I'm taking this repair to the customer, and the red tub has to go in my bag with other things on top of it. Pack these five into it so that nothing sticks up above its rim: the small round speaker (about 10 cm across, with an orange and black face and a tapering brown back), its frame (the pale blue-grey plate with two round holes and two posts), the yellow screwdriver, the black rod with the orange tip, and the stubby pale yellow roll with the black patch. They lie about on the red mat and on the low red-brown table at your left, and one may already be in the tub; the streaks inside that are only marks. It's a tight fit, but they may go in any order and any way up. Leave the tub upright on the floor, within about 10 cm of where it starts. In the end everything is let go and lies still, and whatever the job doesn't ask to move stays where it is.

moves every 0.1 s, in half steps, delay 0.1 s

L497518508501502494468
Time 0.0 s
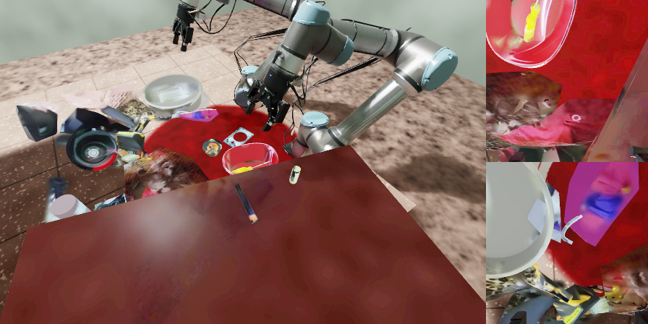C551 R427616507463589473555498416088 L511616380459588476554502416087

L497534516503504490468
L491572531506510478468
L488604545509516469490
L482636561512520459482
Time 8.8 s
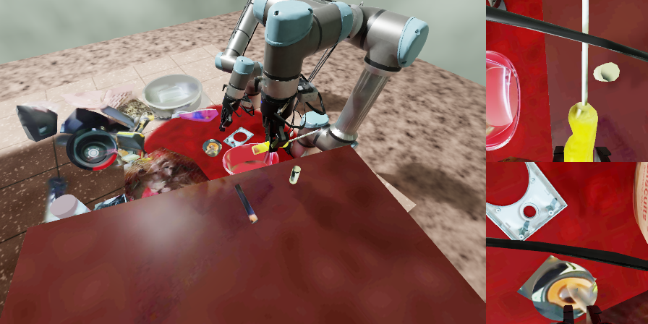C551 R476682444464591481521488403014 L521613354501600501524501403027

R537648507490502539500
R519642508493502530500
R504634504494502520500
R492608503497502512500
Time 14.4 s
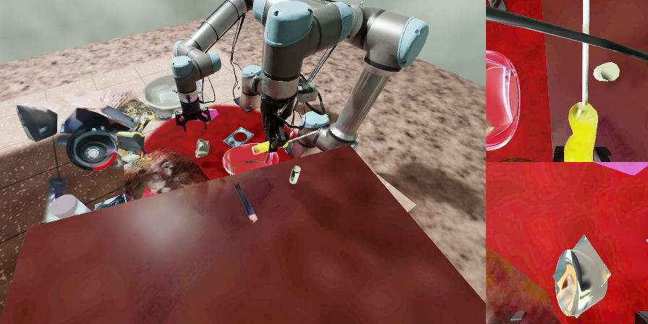C551 R448676438500600500598500522088 L521613354501600501524501403027

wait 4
R506518503500502502500
R512538505500506502500
R521578510500510500500
R529612515500514500500
R527634514500514500500
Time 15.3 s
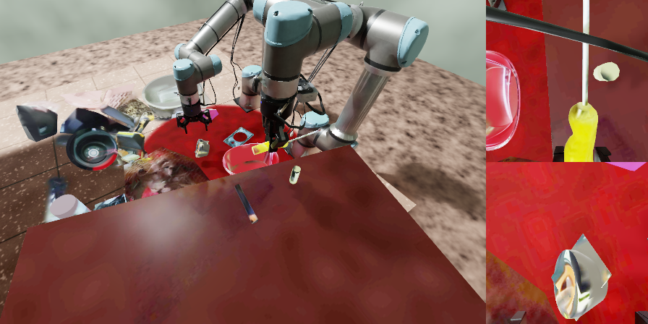C551 R449681438500600500598500520088 L521613354501600501524501403027

R523648512500510500500
R517636510500508500500
R512622505
R508600505
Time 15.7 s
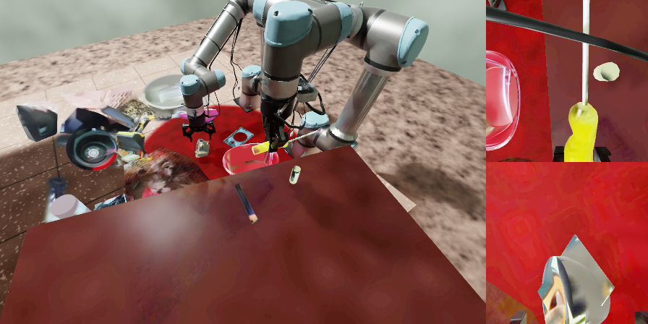C551 R451695439500600500599500516088 L521613354501600501524501403027

R504582502
R504558502
R502536502
R502516502500500500460
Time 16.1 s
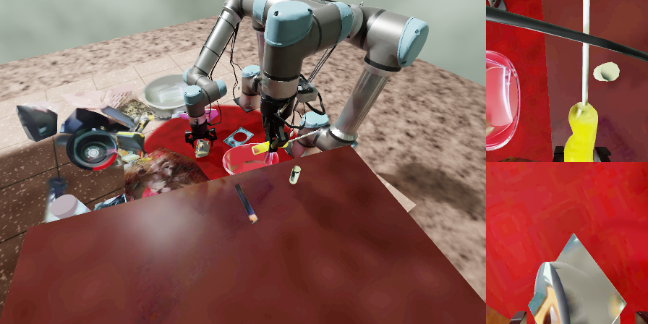C551 R451707440500600500599500514088 L521613354501600501524501403027

R502502502500500500460
R502498502500500500460
hold
R502498502500500500460
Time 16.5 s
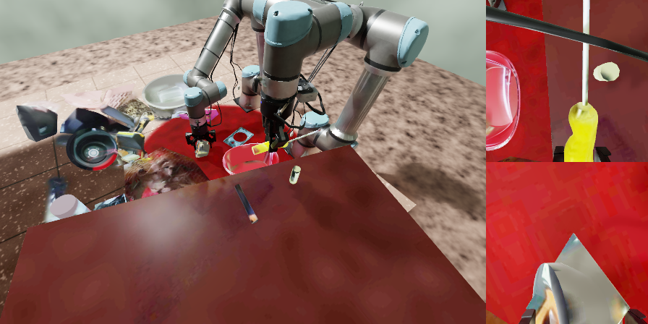C551 R452708440500600500599500514069 L521613354501600501524501403027

R502498500500500500460
R502498500500500500460
R502498500500500500460
R500478500
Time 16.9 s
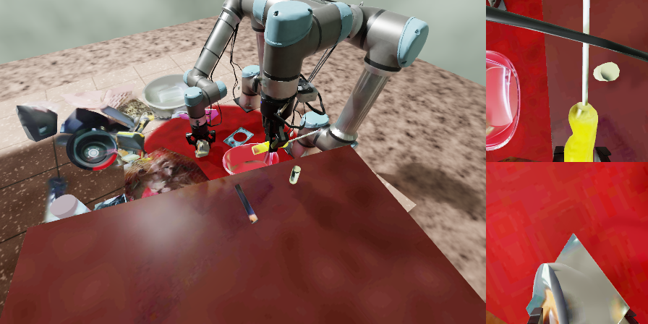C551 R452708440500600500599500514063 L521613354501600501524501403027

R500456500
R500410498
R502368496
R528344480497496510490
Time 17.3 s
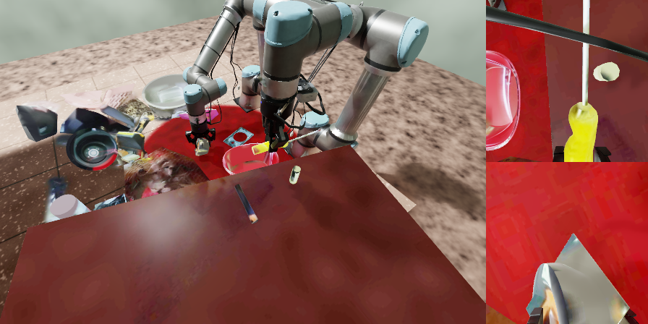C551 R452703440500600500599500515063 L521613354501600501524501403027

R553332465494494518490
R596360438489490533490
R628390417486488543490
R654422402485486553490
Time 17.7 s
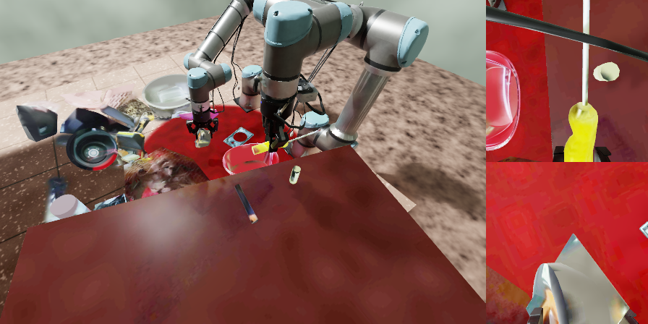C551 R458685436493600498598507517063 L521613354501600501524501403027

R669446391483486557490
R677460388485484559490
R681466384484484561490
R679472388485484559490
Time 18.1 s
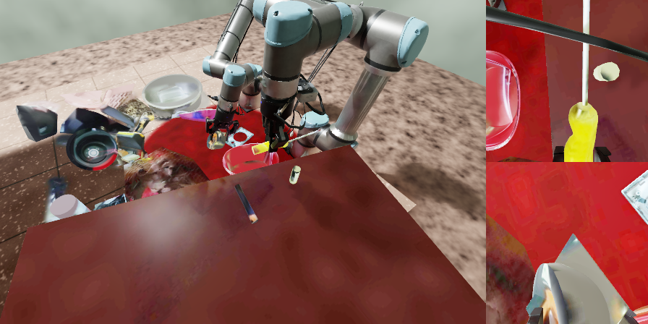C551 R477677423471595491593530522063 L521613354501600501524501403027

R673470387485486559490
R647474405487488549490
R622480423490490541490
R583486447493494528490
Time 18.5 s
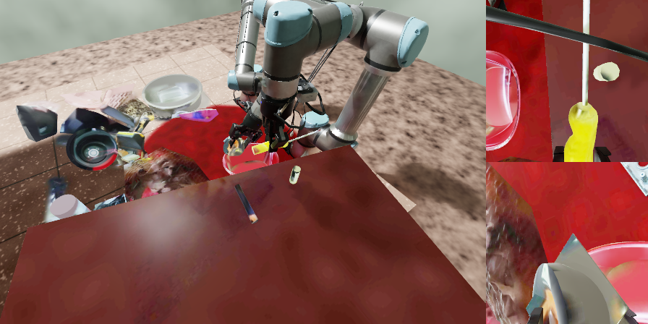C551 R497674410451586484582552525063 L521613354501600501524501403027

R551492467494496518490
R528496480497498510490
R513498489
R505498494
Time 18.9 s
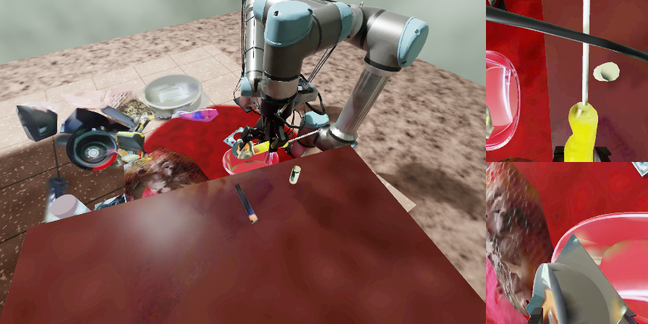C551 R505673406443580481576560526063 L521613354501600501524501403027

hold
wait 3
R500524500
R500546502
R500584504
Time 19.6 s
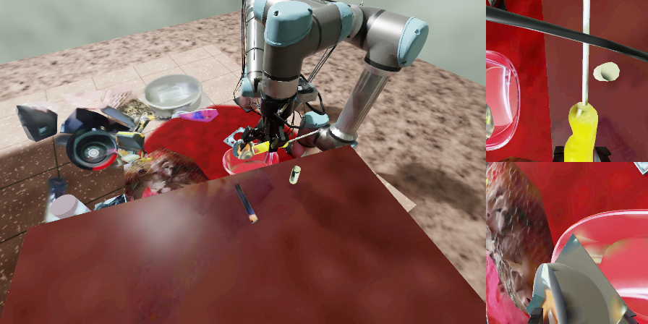C551 R505673405443580481576560525063 L521613354501600501524501403027

R501618506500498500490
R501640506
R501654506
R502642504
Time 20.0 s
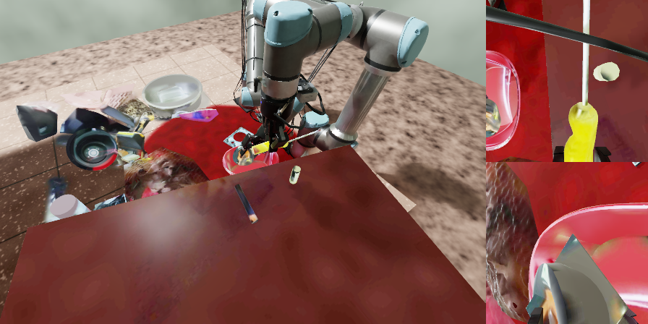C551 R505683405443580481575560525063 L521613354501600501524501403027

R500626504
R500602504
R500584504
R500558504
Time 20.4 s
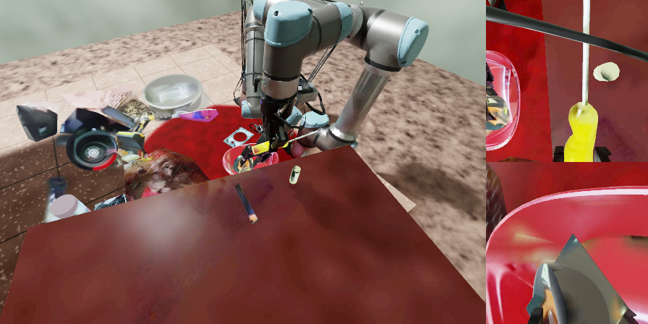C551 R505701405443580480575561526063 L521613354501600501524501403027

R500536502
R500520502500500500525
R500510502500500500525
R500506502500500500525
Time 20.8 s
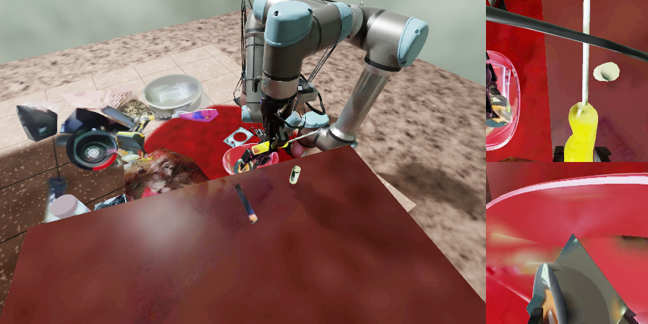C551 R505706405443580480575561526063 L521613354501600501524501403027

R500504502500500500525
R500502502502500500522
R500502502502500500506
hold
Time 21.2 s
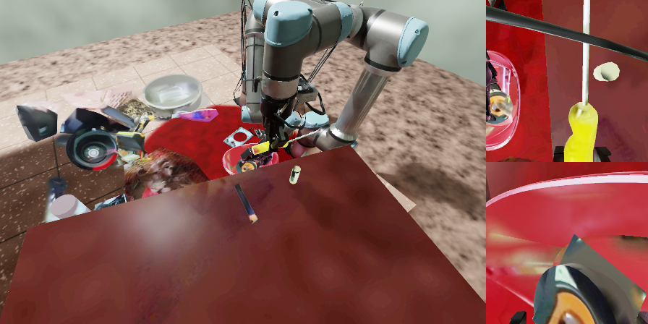C551 R505706405443580480575561526088 L521613354501600501524501403027

hold
hold
hold
R510482503
R518464506
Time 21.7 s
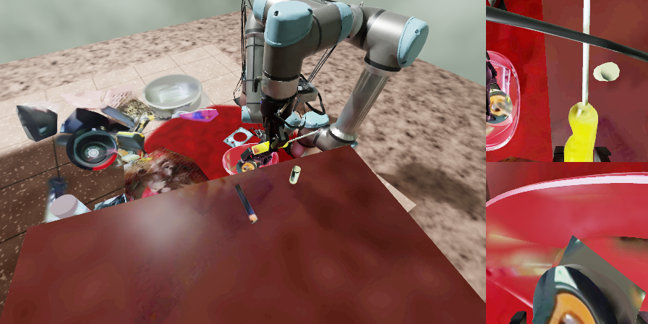C551 R505707406443580481575560526088 L521613354501600501524501403027

R523438508
R525414508
R519376508
R512342505
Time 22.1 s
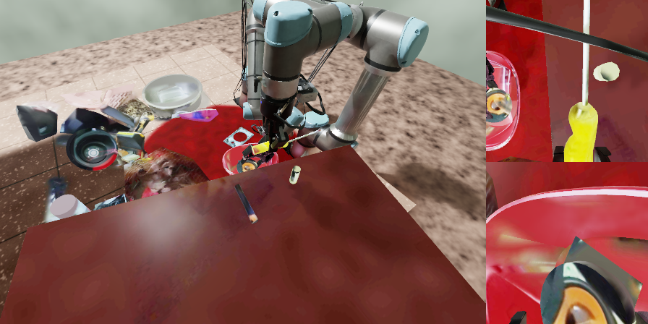C551 R507701407443580481575560526088 L521613354501600501524501403027

R488344541492520481492
R467356577483538464492
R445410623479564444492
R427458658474584429490
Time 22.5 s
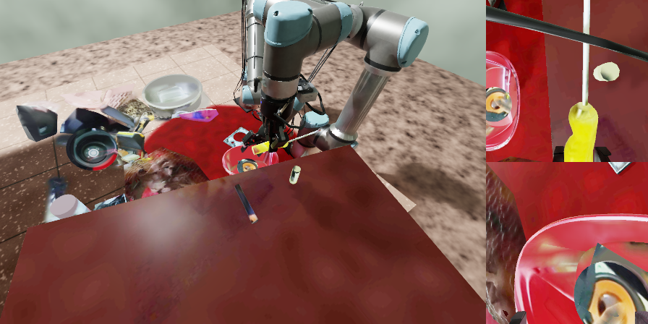C551 R507683410446583482580556520085 L521613354501600501524501403027

R417500681479600422500
R414524693481610420500
R416534693489612423500
R418538689497612425500
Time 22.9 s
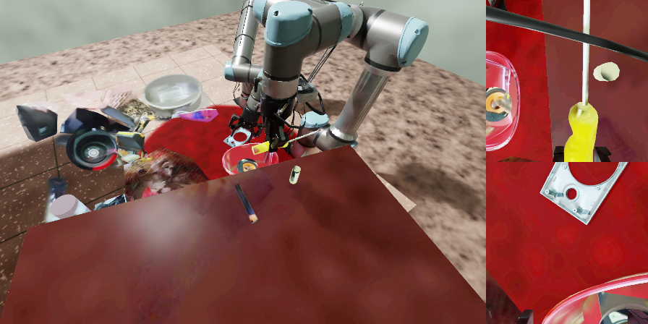C551 R496681431469595491594529482078 L521613354501600501524501403027

R433534659502596438500
R446528632505580450500
R466518587505556466500
R479510554504534480500
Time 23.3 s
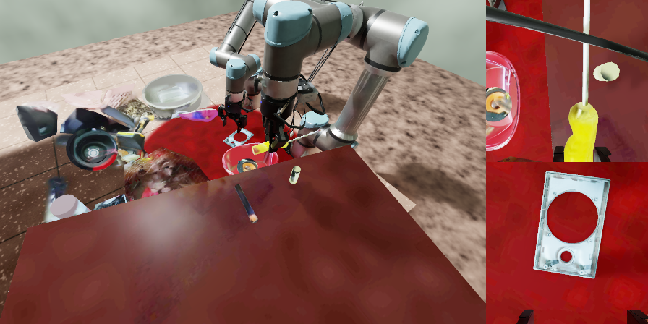C551 R488684449491600498585506447078 L521613354501600501524501403027

R489506529501518488500
R497504514501510494500
R499502508
R502502504
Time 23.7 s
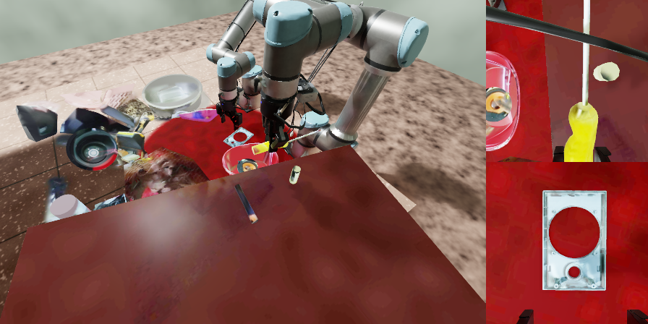C551 R485686455500600500577500436078 L521613354501600501524501403027

hold
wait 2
R502518502
R502536502
R502572500
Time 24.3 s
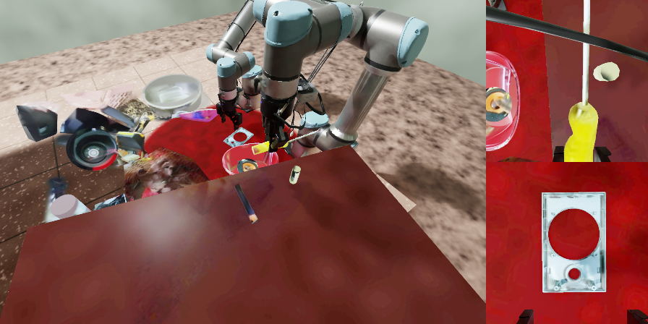C551 R485686456500600500576500435078 L521613354501600501524501403027

R504606500
R504628500500498500500
R504640500
R504626500
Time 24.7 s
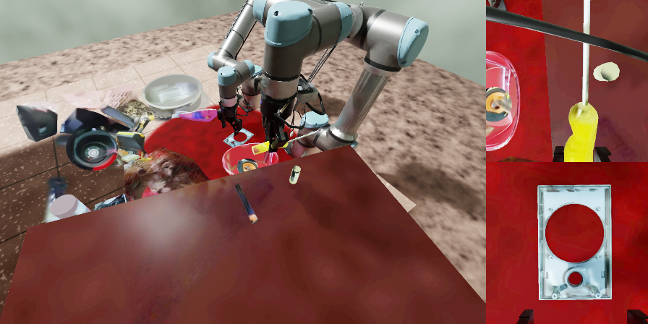C551 R486697456500600500576500435078 L521613354501600501524501403027

R504610502
R504588502
R502574502
R502550500
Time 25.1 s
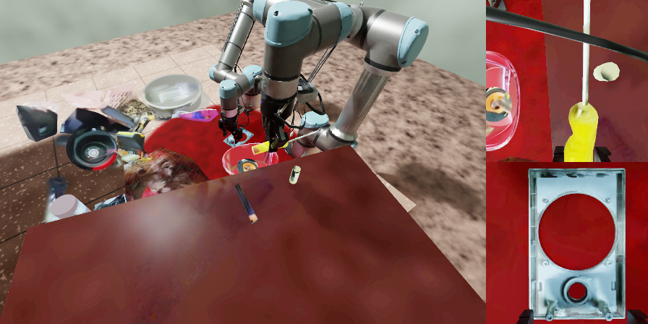C551 R486711456500600500576500435078 L521613354501600501524501403027

R502532500
R502516500500500500460
R500506500500500500460
R500502500500500500460
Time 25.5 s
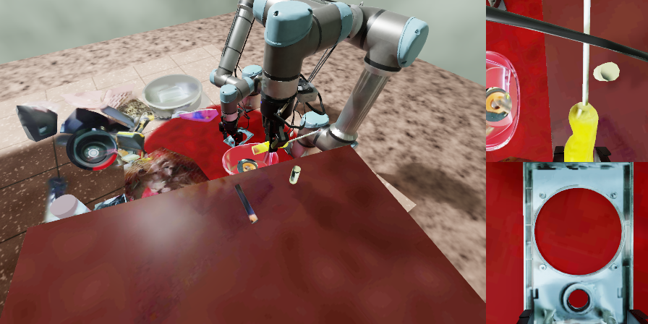C551 R486715456500600500576500435078 L521613354501600501524501403027

hold
R500500500500500500460
R500500500500500500460
R500500500500500500460
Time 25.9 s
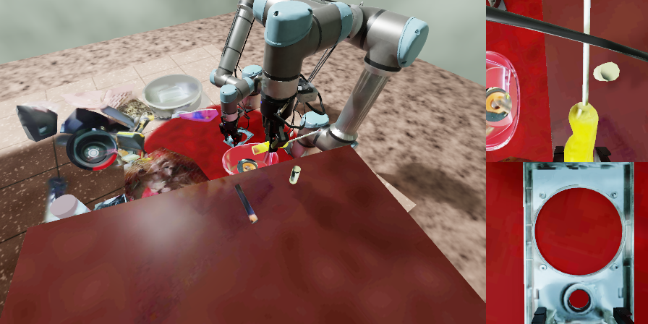C551 R486715456500600500576500435058 L521613354501600501524501403027

R500500500500500500460
R500480500
R500460500
R500416498
R500378496500498500490
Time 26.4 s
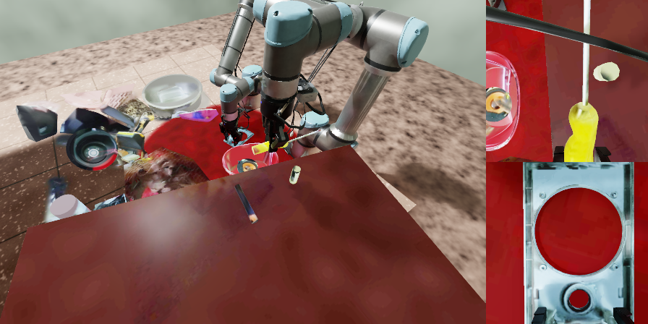C551 R486714456500600500576500435058 L521613354501600501524501403027

R516352481500470500490
R531336467500444500490
R549358446498410500490
R562382431498384500490
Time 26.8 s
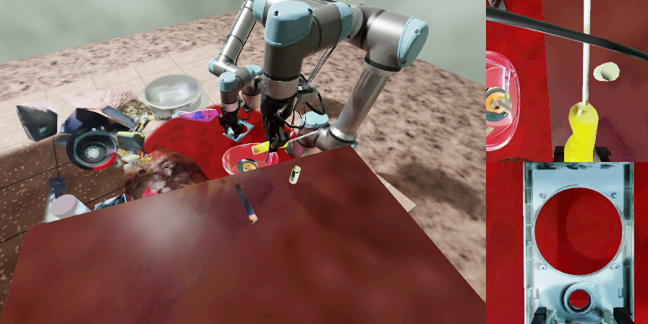C551 R488698454500600501582500443058 L521613354501600501524501403027

R574414420498368500490
R578440415498358500490
R582458411500354500490
R583468409500352500490
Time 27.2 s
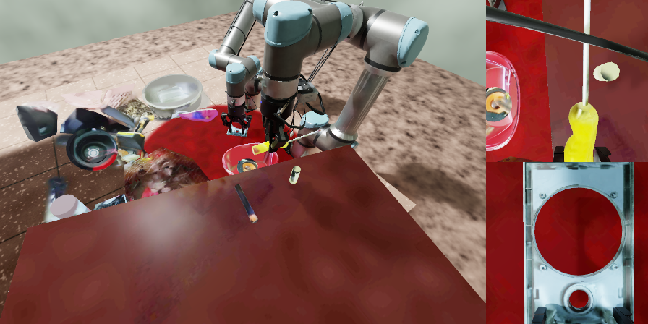C551 R496686445500600500600500491058 L521613354501600501524501403027

R583474409500350502490
R583476409500350502490
R583478409500350500490
R583478407500350500490
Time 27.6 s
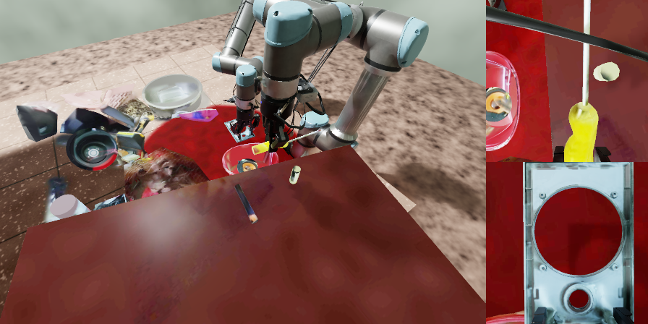C551 R505683435500600500586500551058 L521613354501600501524501403027

R583478407500350500490
R583478407500350500490
R580478411500356500490
R578480417500362500490
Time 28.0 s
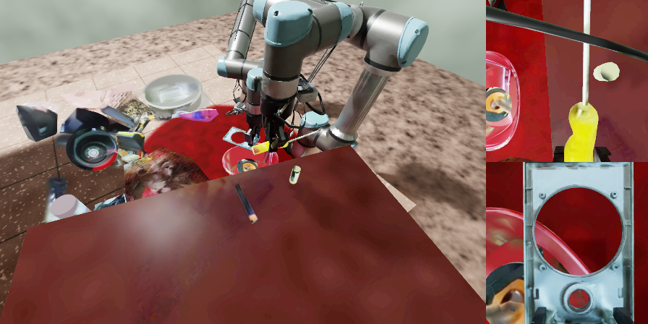C551 R515680424500600500540500592058 L521613354501600501524501403027

R565484430500384500490
R553486443500406500490
R536492461500436500490
R522494474500460500490
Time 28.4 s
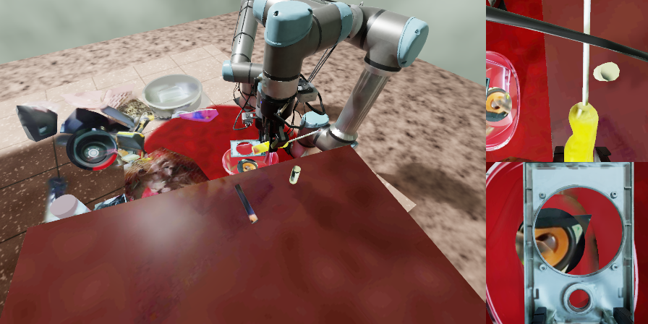C551 R523678415500600500491500600058 L521613354501600501524501403027

R513496485500478500490
R507498493500490500490
R502500496
R502500498
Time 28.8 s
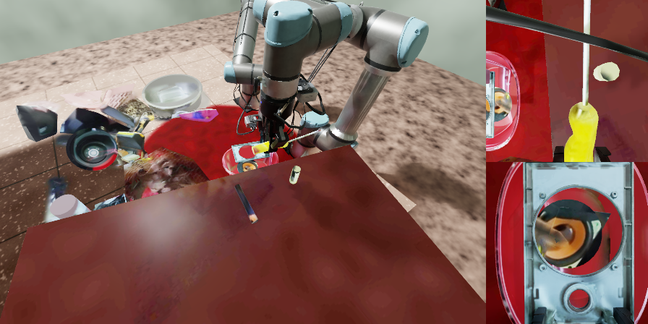C551 R525678413500600500478500598058 L521613354501600501524501403027

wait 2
R498520496
R495538493498498500490
R493572491
R493602493
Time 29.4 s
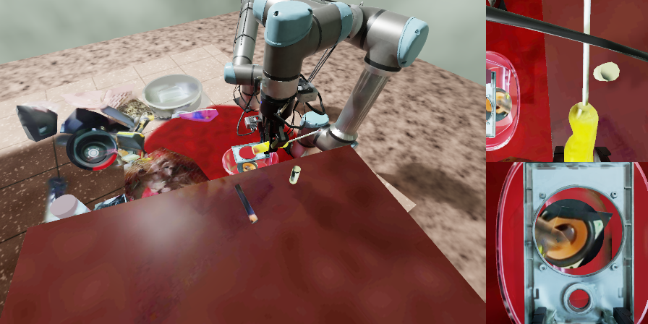C551 R525679413500600500478500598058 L521613354501600501524501403027

R492604495
R494598497
R496584500
R498570500
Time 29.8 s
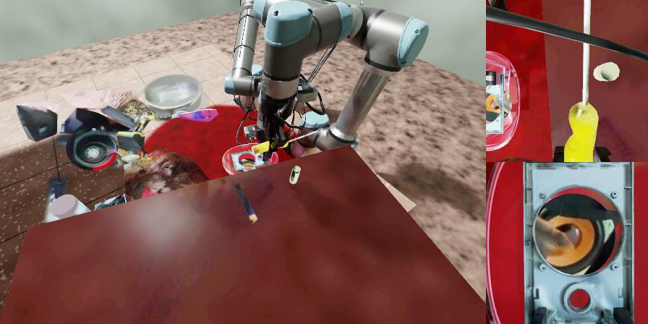C551 R524691412500600499477500597058 L521613354501600501524501403027

R500550500
R500532500
R500518500502498500514
R500510500502498500514
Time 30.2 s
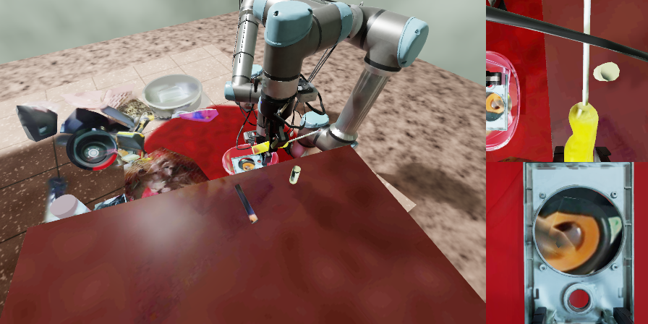C551 R524697412500600499477501597058 L521613354501600501524501403027

R500504500500498500514
R500500500500498500514
R500498500500500500513
hold
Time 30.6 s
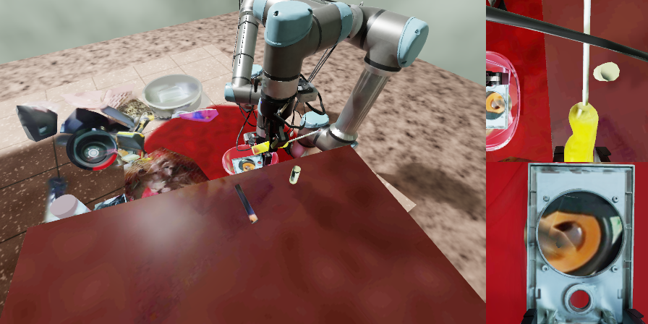C551 R524698412500600500477500597072 L521613354501600501524501403027

hold
R500476500
R500456500
R498408502
R496368502
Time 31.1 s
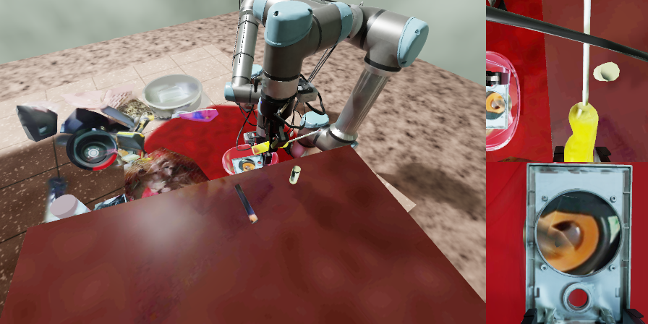C551 R524698412500600500477500597072 L521613354501600501524501403027

R463358529498510500500 L495516514
R431358554498522500500 L489530527
R394382585498534500500 L479564554
R368406608500542500500 L469592577
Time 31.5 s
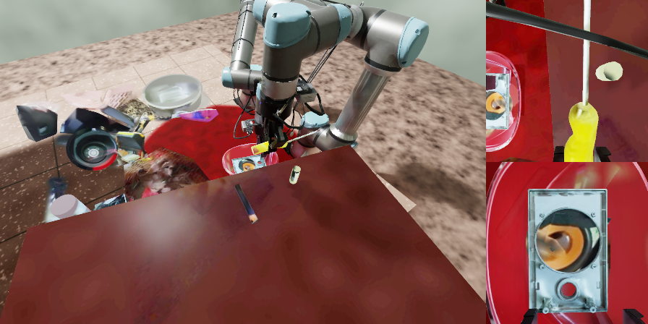C551 R521682415500600500480500598072 L521615356501600501524501403027

R352428625500548500500 L461620599
R343440632500550500500 L455640614
R339446636500552500500 L453650624
R339450638500552500500 L450658630
